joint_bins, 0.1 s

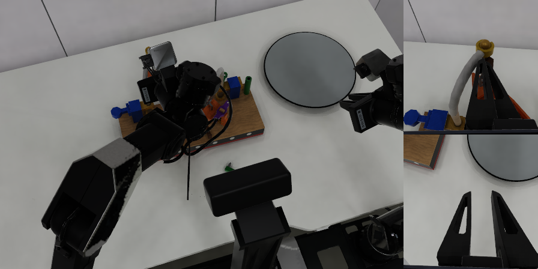R joints 9 66 -58 37 5 -5, 231 -292 187, 68 18 -71, 26 -97 0, 22. L joints -51 120 -87 -7 55 -23, 429 43 179, 96 12 -26, 13 -99 1, 0. Camera -105 101 902, 43 -13 -89, -28 -96 0

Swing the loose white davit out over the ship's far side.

128 128 128 128 128 128 55 129 130 123 135 132 124 0
